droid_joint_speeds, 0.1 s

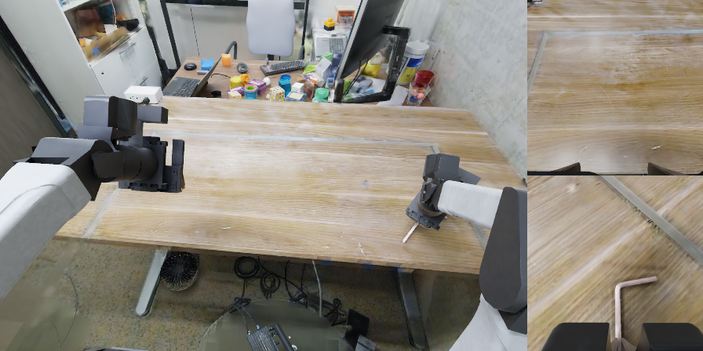R joints -13 108 67 -13 18 24, 415 -376 16, 47 -41 -78, -67 -75 -1, 3. L joints -1 73 70 -42 1 0, 335 244 202, 71 -2 -70, -2 -100 1, 73. Camera -21 -6 624, 69 7 -72, 9 -100 -1

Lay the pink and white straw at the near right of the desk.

[0.00, 0.07, -0.03, 0.06, 0.01, -0.01, 0.99, 0.00, 0.00, 0.00, 0.00, 0.00, 0.00, 0.01]
